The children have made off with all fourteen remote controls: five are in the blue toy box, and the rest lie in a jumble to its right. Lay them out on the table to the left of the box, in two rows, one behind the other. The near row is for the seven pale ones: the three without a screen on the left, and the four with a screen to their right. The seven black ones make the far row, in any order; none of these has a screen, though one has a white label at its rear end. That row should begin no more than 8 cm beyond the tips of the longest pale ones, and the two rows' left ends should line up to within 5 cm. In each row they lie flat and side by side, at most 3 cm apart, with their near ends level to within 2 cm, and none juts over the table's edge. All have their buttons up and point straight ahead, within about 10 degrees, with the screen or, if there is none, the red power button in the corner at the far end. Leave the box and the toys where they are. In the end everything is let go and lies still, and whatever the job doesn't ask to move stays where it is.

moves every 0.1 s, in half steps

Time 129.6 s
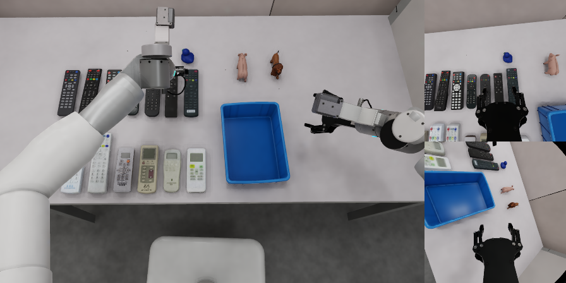C569 R575675340455573552524454586072e630605234 L477686375497585553600501504071e428630276

hold
hold
hold
hold
hold
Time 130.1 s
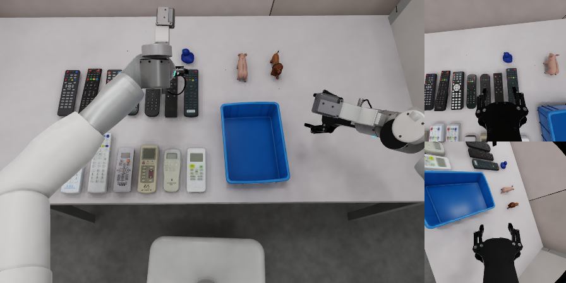C569 R575675340455573552524454586072e630605234 L477686375497585553600501504071e428630276

hold
hold
hold
hold
hold
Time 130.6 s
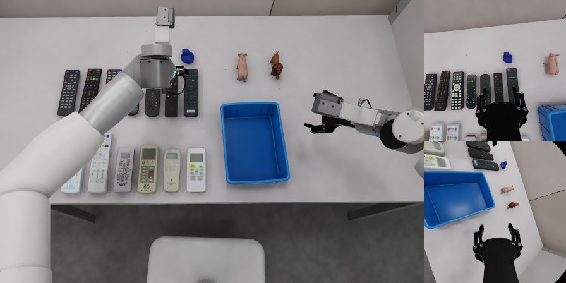C569 R575675340455573552524454586072e630605234 L477686375497585553600501504071e428630276

done
